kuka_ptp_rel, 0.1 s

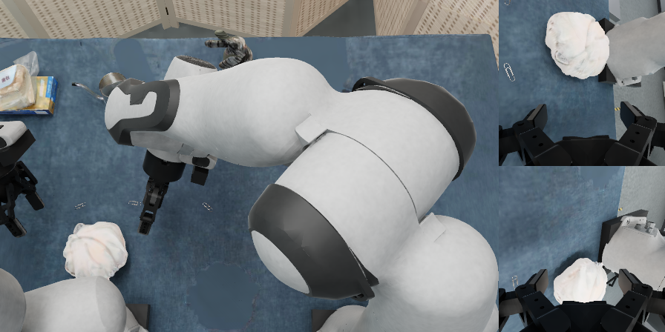R joints 36 19 9 -131 48 120 59, 222 166 107, -64 32 -69, -74 -3 67, 85. L joints 20 10 13 -144 0 108 69, 211 396 105, -61 -37 -70, -74 -3 67, 85. Camera 11 -40 1017, 33 1 -94, 3 -100 0

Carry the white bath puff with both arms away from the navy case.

R: PTP_REL {A1 0.00, A2 0.01, A3 0.01, A4 -0.03, A5 0.05, A6 0.07, A7 -0.05}
L: PTP_REL {A1 -0.01, A2 -0.04, A3 0.00, A4 0.14, A5 -0.01, A6 -0.12, A7 0.02}
